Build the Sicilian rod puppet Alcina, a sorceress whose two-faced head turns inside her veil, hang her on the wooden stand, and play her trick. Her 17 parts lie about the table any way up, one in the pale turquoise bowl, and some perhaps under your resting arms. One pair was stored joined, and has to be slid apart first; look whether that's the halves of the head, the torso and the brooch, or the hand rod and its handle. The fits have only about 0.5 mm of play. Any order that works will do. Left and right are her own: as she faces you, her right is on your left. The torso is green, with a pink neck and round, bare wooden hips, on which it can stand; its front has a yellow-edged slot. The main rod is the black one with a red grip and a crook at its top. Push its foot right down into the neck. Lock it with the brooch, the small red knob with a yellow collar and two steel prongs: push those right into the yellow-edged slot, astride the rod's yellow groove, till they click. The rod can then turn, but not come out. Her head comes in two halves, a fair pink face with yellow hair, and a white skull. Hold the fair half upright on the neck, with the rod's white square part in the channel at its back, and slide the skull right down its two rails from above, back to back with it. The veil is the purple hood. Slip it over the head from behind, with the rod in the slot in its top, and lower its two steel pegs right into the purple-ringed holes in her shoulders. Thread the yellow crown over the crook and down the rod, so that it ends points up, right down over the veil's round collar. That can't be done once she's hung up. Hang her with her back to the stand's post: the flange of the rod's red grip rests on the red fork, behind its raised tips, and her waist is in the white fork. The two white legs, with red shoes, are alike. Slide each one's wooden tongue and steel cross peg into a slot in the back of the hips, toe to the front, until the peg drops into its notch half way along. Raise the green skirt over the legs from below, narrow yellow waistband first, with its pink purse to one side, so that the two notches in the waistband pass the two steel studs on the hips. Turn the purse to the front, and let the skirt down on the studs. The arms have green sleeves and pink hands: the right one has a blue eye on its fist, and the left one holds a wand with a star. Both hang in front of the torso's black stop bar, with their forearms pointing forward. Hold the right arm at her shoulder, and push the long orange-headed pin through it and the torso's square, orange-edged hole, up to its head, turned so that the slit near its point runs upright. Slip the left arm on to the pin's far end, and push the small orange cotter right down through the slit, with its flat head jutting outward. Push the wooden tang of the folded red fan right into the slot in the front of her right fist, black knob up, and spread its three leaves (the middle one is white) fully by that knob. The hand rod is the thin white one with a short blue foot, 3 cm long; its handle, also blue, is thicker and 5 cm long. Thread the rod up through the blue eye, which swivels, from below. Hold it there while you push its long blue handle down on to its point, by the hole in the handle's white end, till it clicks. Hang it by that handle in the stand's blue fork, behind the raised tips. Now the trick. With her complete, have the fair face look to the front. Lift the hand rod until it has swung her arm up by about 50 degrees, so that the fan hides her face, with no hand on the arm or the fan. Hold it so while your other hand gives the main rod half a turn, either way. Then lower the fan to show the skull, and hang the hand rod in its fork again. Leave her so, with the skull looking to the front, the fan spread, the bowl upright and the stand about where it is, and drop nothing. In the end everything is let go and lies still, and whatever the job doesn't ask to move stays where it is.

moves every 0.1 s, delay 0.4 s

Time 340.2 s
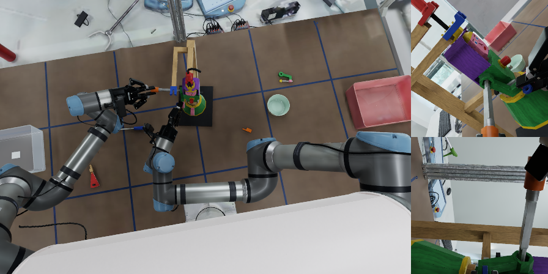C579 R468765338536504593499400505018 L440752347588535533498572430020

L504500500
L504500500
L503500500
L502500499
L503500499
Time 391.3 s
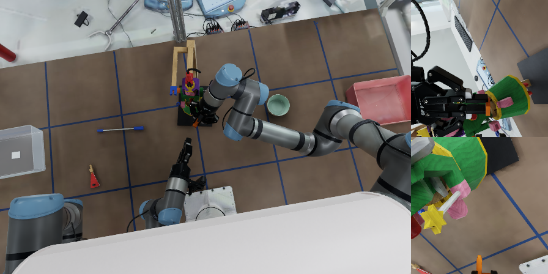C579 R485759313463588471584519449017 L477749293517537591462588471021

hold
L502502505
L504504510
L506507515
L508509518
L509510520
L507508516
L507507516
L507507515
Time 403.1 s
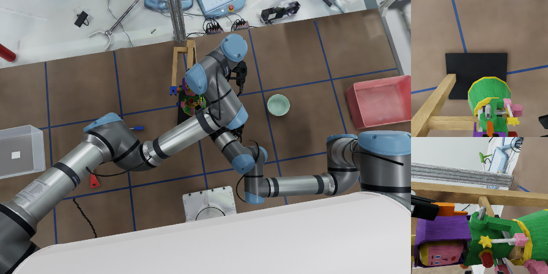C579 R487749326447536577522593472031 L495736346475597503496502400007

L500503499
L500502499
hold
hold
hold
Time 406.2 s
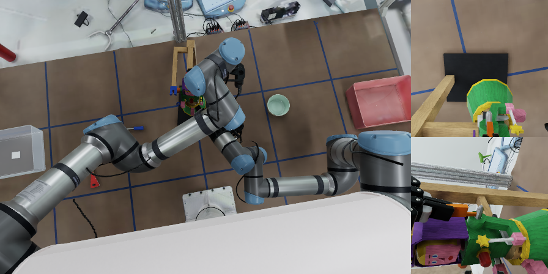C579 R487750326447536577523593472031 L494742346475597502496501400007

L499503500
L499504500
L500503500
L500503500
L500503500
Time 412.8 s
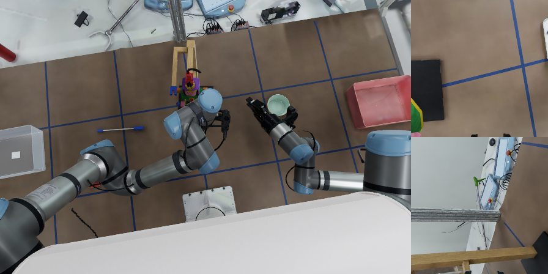C579 R540751335447536577523593472031 L485765301485598486493485401031

L447586448491515488500
L443583446493516488500
L437576444495516488500
L433571442497517489500
L428563440499517490500
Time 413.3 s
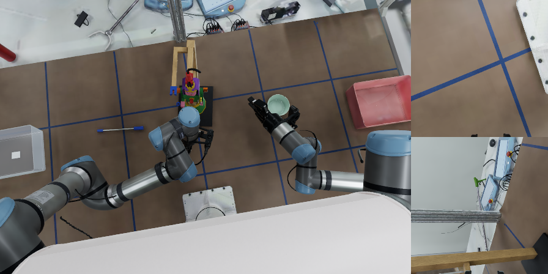C579 R541750335447536577523593472031 L473793287494596474478473406031

L424557439501517490500
L418548439503518492500
L414541440505518492500
L408531444507518494500
L404524447509518495500
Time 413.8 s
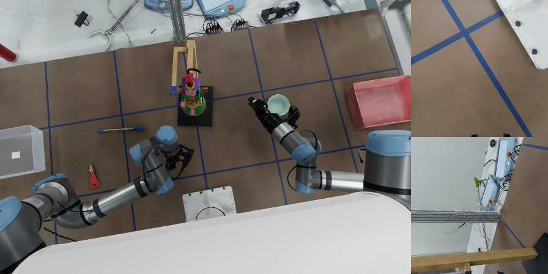C579 R541750335447536577523593472031 L454816271501595470459472413031

L400514453511519496500
L397506459512519497500
L394496467514519499500
L393489473515519500500
L392480482516520501500
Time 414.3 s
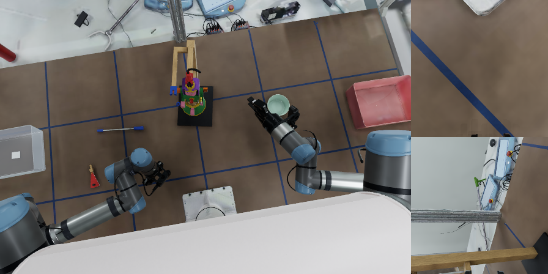C579 R541750335447536577523593472031 L427828254503597475442481421031

L392474488517520502500
L393467498518521504500
L395463505519521505500
L398458514520521506500
L400454523521522507500
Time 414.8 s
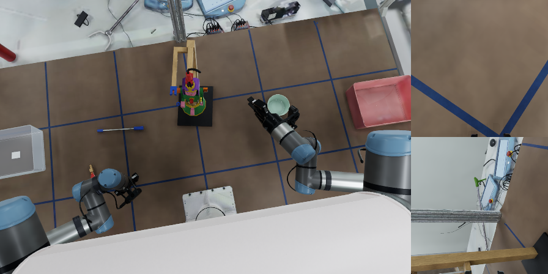C579 R541750335447536577523593472031 L395828245500599489427493432031

L405453534522524509500
L410453543523526511500
L432476543520524510500
L452499540516521509500
L471509529510515506500
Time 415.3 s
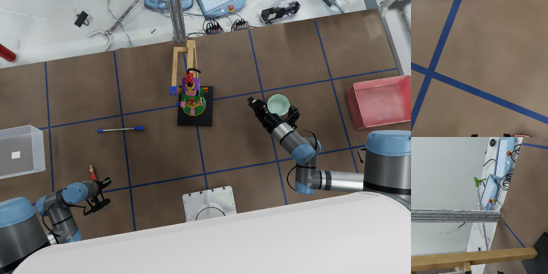C579 R541750335447536577523593472031 L367818246496600507415500447031

L484511518506509504500
L494508511503505502500
L497504505502502501500
L499502503
hold
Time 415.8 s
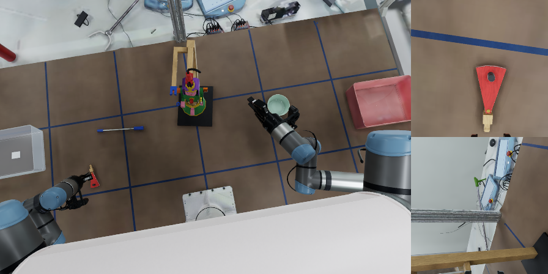C579 R541750335447536577523593472031 L345811259491595530405500470031

hold
hold
hold
hold
L501506500
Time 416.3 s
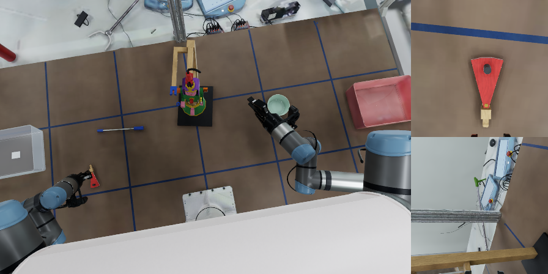C579 R541750335447536577523593472031 L343812261490594532404500473031

L500511501
L500517502
L499521503
L499523503
L499518503
L499518502
L499517502
L500517502500500501500
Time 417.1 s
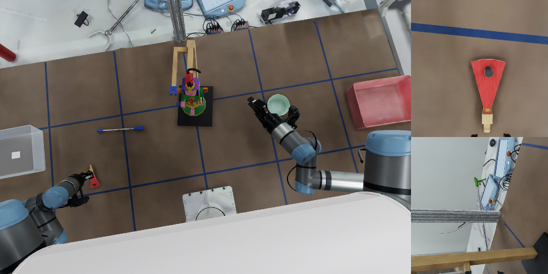C579 R541750335447536577523593472031 L344815262491594532404500473031

L500517502
L500516502
L499515502
L499511502
L499510502
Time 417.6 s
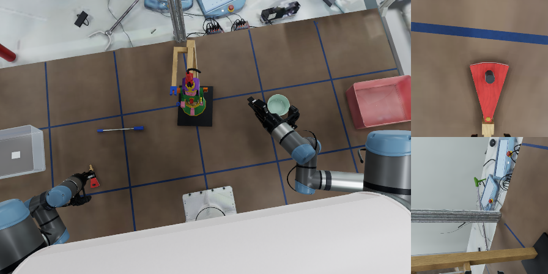C579 R541750335447536577523593472031 L344822262490594532404499473031

L499509502
L499509503
L499509503
L499508503
L499508503
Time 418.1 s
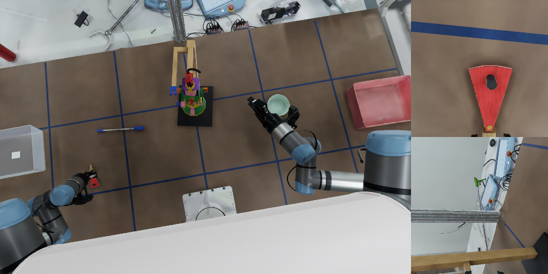C579 R541750335447536577523593472031 L344825263490594532404499473031

L499507502
L499506502
L499505502
L499504502
L499504502
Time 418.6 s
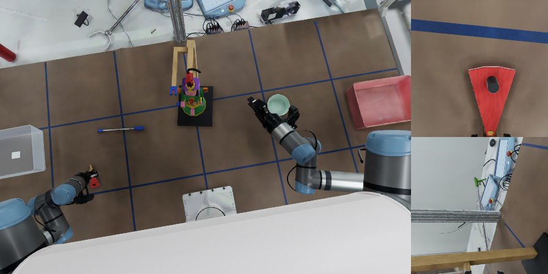C579 R541750335447536577523593472031 L343828264490594532404499473031

L499504502
L499504502
L499504502
L499503502
L499503502
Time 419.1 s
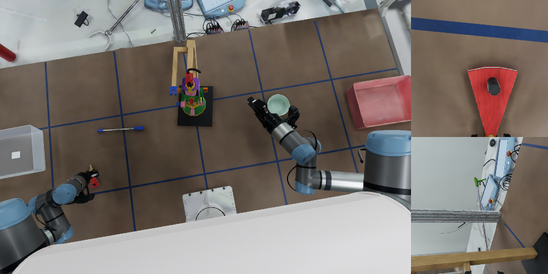C579 R541750335447536577523593472031 L343830264490594532404499473031

L498503502
L498503502
L498503502
L499503502
L499502502
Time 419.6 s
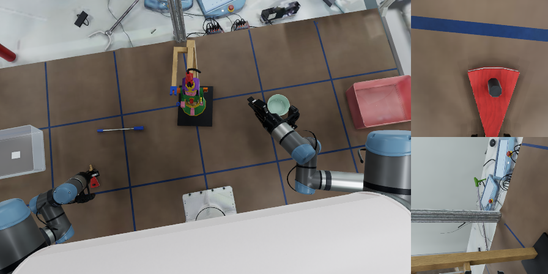C579 R541750335447536577523593472031 L343831264490594532404499473031

L499502501
hold
hold
L499500501500500500470
L499500501500500500470
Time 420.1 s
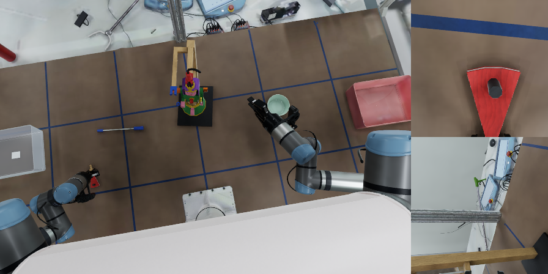C579 R541750335447536577523593472031 L343832265490594532404499473031

L500499501500500500470
hold
L500499500500500500478
L500500500500500500485
L500500500500500500485
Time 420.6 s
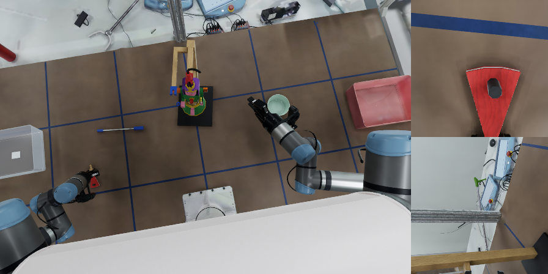C579 R541750335447536577523593472031 L343833265490594532404499473031

L500500500500500500485
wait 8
L503487502
L505474504500501500490
L526466513499503500490
L546461522498504500490
L567461529498505500490
L583461534498506500490
L592461536498506499490
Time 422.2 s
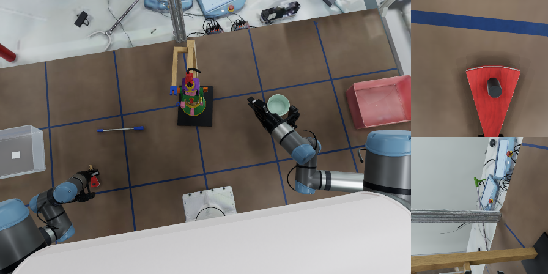C579 R541750335447536577523593472031 L344831266490594532404499473016

L597461536498506499490
L599460536498506499490
L600460535498506499490
L600459534499506500490
L600459533499506500490
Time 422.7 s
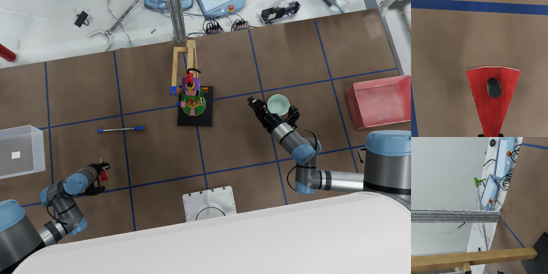C579 R541750335447536577523593472031 L364819274492595531402499479016

R490502495501499501500 L600458532499506500490
R480505489 L601458531498506500490
R462510480502497503500 L601458530498506499490
R448515472503495504500 L601457530498506499490
R435519465505492505500 L601456529498506499490
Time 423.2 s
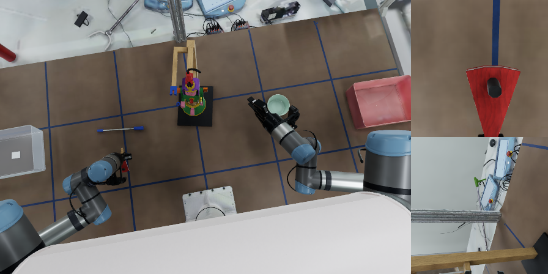C579 R541750335447536577523593472031 L394807285494595530401499485016

R426521460507491507500 L601455529498506499490
R420523457508489508500 L600453529498506499490
R417523455508489509500 L599453529498506500490
R416524454509488509500 L597450530499507500490
R416524454509488509500 L595447532499507500490
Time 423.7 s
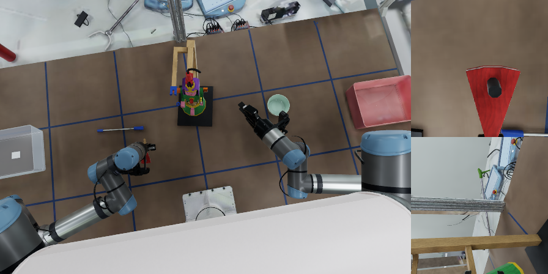C579 R529753329443532576521595475031 L424794295497596529400499491016

R417523455508489508500 L581443537499508499490
R418523455508489508500 L568441542498508499490
R426521459506491506500 L546452545499506499490
R434518463505493505500 L528465547499505500490
R453513473503495503500 L515479544
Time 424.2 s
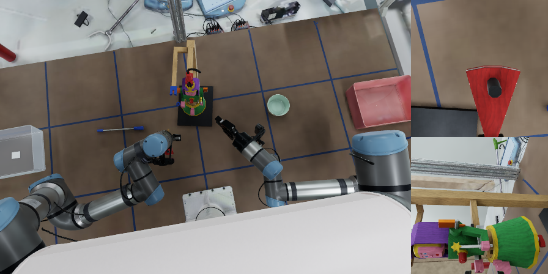C579 R505759316432520570514598486031 L454780304499596527400500498016

R469509483502497502500 L507489539
R483505490 L503494528
R491503495 L502497519
R496502497 L501499511
R498502498 L501499506
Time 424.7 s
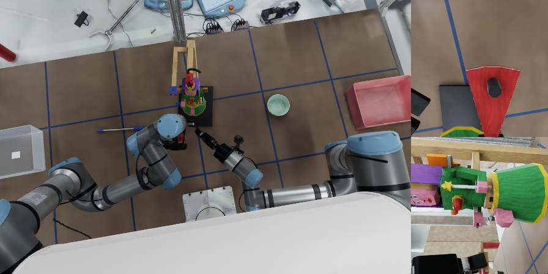C579 R484765305425511565509599493031 L468767316501597526400500504016

R499502499 L500500503
hold
hold
hold
hold
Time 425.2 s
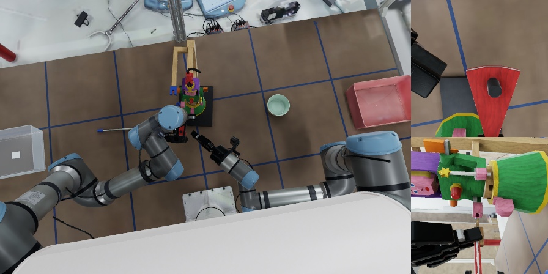C579 R481766303424510564508599494031 L468766322501597526400500505016

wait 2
L500500501
L500500502
L501500503
L501500503
L501500503
L500500503
L500500504
L500500504
L500500503
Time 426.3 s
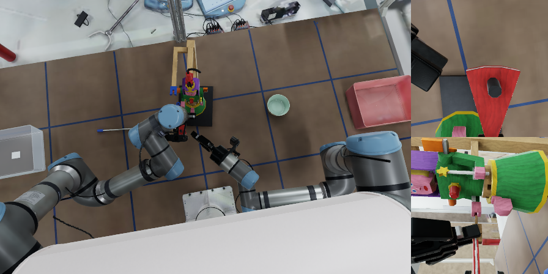C579 R481767303424510564508599494031 L468766323501597526400500505016

L500500503
L500500503
L500500504
L500500504
L500500504
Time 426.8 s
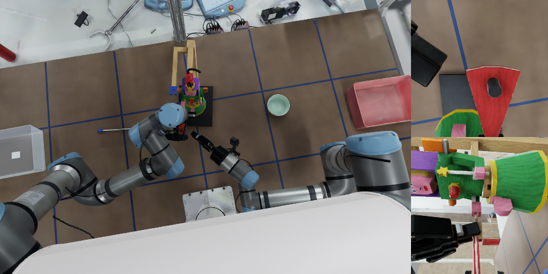C579 R481766303424510564508599494031 L468766324501597526400500505016

L501500504
L501499504
L501499504
L500499504
L500500504
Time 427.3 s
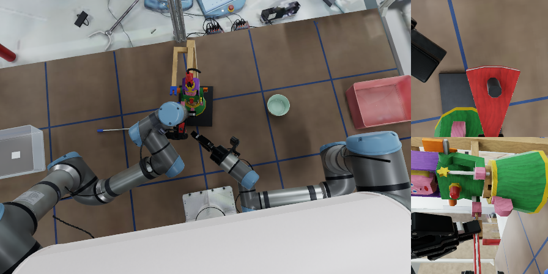C579 R481766303424510564508599494031 L468766325501597526400500505016

L500500504
L500500504
L500500504
L500500504
L500500504
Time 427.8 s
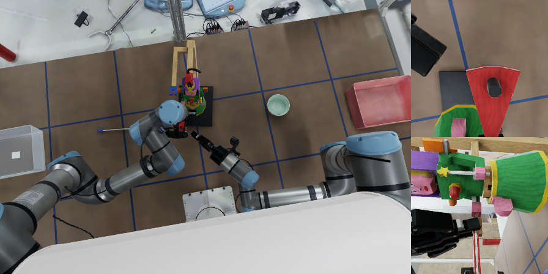C579 R481766303424510564508599494031 L469766326501597526400500505016

L500500503
L500500503
L500500504
L501499504
L501499504
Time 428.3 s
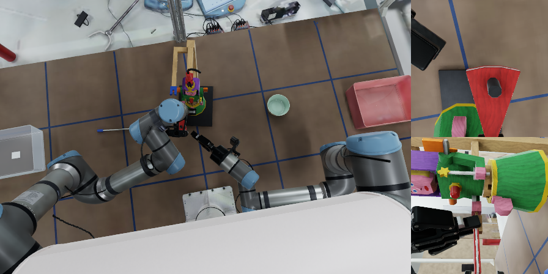C579 R481766303424510564508599494031 L469766328501597526400500505016

L501499504
L500499504
L500500504
L500500503
L500500503
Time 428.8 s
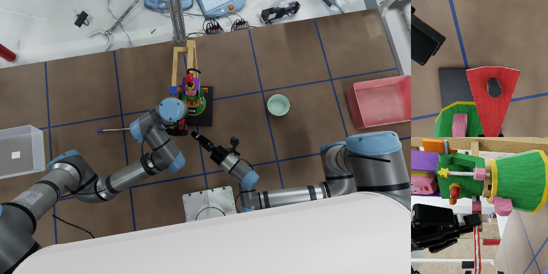C579 R481766303424510564508599494031 L469766328501597526400500505016

L500500502
L500499502
hold
L500500500
hold
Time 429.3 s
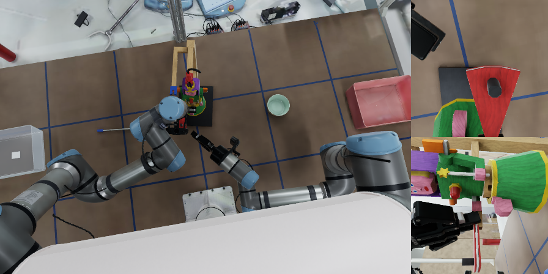C579 R481766303424510564508599494031 L469766330501597526400500505016

hold
hold
L500500500500500500515
L500500500500500500515
L500500500500500500515
L500500500500500500515
L500500500500500500514
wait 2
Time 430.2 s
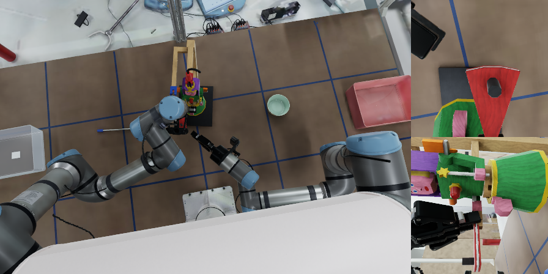C579 R481766303424510564508599494031 L469766330501597526400500505016

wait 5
L500495498
L500489497
L500480494
L500472493
L500476494
L500482495
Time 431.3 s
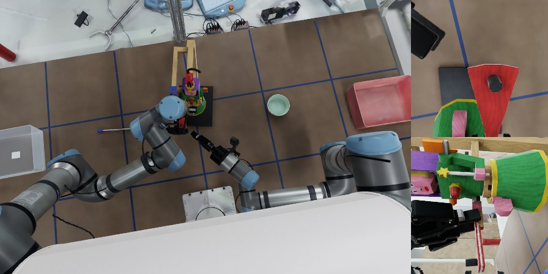C579 R481766303424510564508599494031 L469766330501597526400500505031

L500489497
L500494498
L500497499
hold
hold
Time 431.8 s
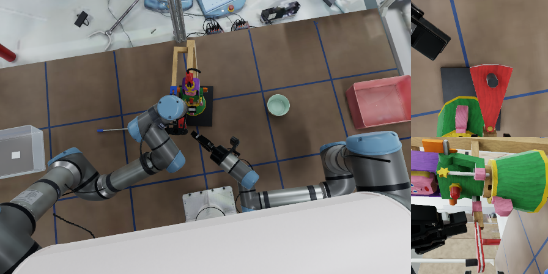C579 R481766303424510564508599494031 L469761328501597525400500505031

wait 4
R508498493 L499491495498500500493
R516497487 L499482489497500500493
R527496477 L497467481493500500493
R535493471 L496455474491500500490
R530494475 L496447467487500499500
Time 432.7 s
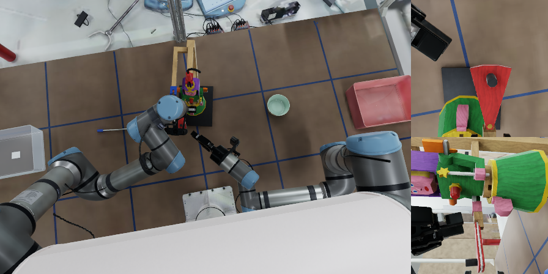C579 R481766303424510564508599494031 L469759328501597526400500505031

R522495482 L495442461484500498500
R513497490 L497465465485500498500
R507498495 L498490470487499498500
R503498498 L499503480491499499500
R501499499 L500508488495500499500
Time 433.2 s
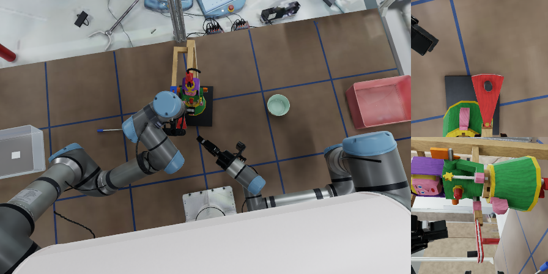C579 R488765297424510564509599494031 L468749322502598518400501505023

L499507493
L499505496
L499504497
L500503498
L500502498
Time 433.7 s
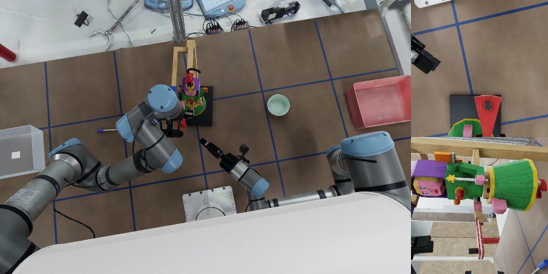C579 R490765295424510564508599494031 L467743314503600507400503504021

hold
hold
hold
hold
hold
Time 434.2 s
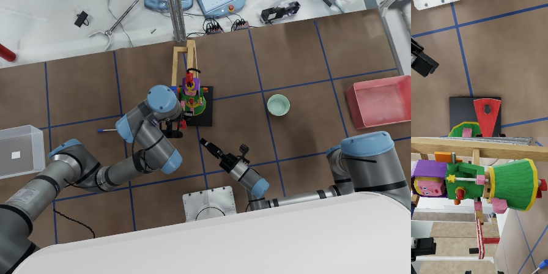C579 R490765295424510564508599494031 L467744313504600506400503504021

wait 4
L500506500
L500512499
L501517498
L501522497
L501524496
L500520497
L500520497
L500519497
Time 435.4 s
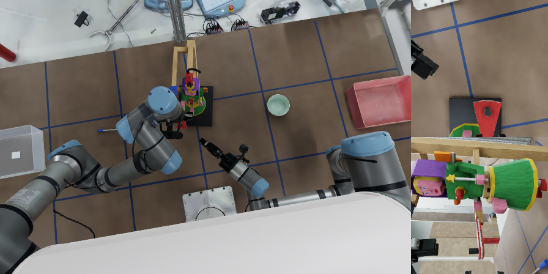C579 R490765295424510564508599494031 L467746313504600506400503505021

L500519497
L501519497
L501518497
L500517498
L500513498
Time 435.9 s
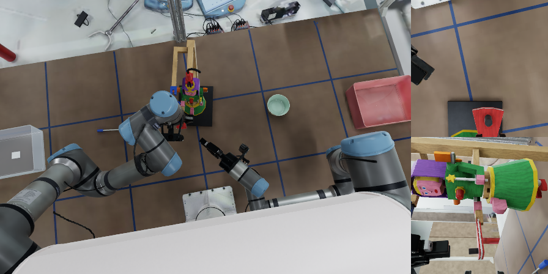C579 R490765295424510564508599494031 L467752312504600506400503505021

L500512499
L500511499
L500511500
L500510500
L500510500
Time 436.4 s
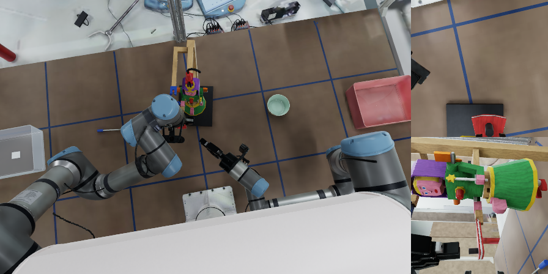C579 R490765295424510564508599494031 L467757311504600506400503505021

L500509500
L500509500
L500508500
L500508500
L500507500
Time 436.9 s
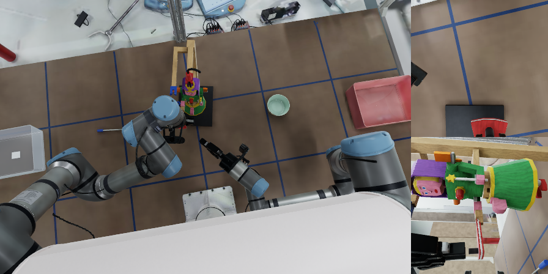C579 R490765295424510564508599494031 L468759311504600506400503505021

L500507500
L500506500
L500506500
L500506500
L500506500
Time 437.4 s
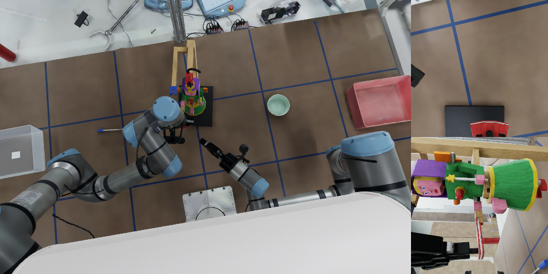C579 R490765295424510564508599494031 L468761311504600506400503505021

L500506500
L500506500
L500506500
L500506500
L500506500
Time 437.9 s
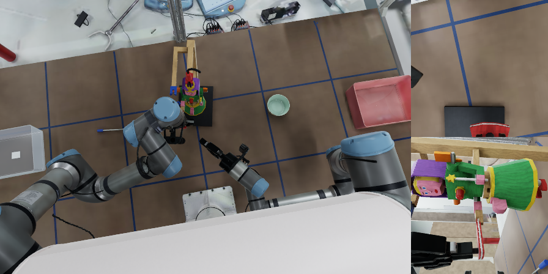C579 R490765295424510564508599494031 L468763311504600506400503505021

L500505500
L500504500
L500503500
L500502500
L500502500500500501480
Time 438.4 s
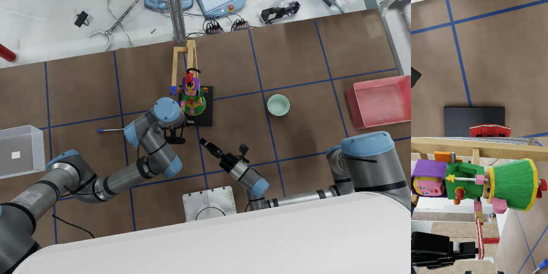C579 R490765295424510564508599494031 L468764311504600506400503505021

L500501500500500501480
L500501500500500500480
hold
L500499500500500500488
L500499500500500500490
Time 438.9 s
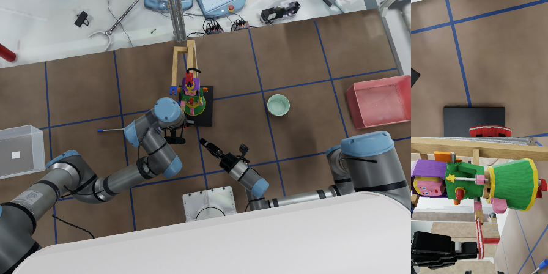C579 R490765295424510564508599494031 L468765311504600506400503504021

L500499500500500500490
L500499500500500500490
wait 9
L504500500500492499490
L508500500499484499490
L515500502499472498490
L521500503499462498490
L524501505498455498490
L526500507498451497490
